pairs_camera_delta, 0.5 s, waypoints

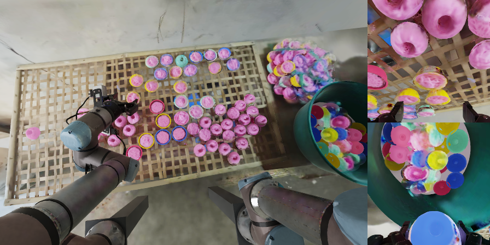R 688 -33 557, -11 -27 96, -99 11 -8, 71. L -248 -109 752, 21 -50 84, -94 -33 4, 86. Camera 800, 4 -24 -97

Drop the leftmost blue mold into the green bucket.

R: position x=+25 y=+2 z=+2 rotation rx=-0.1 ry=+0.9 rz=+1.4 grip=-40 | L: position x=+0 y=+0 z=+0 rotation rx=+0.1 ry=+0.0 rz=-0.1
